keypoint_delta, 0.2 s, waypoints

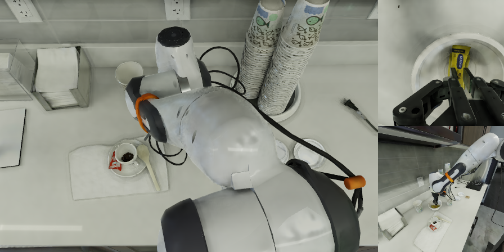R -39 841 462, 0 100 1, -88 1 -48, 17. Camera 893, -1 89 45, 100 1 0

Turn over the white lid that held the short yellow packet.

R510422494511502506483500492
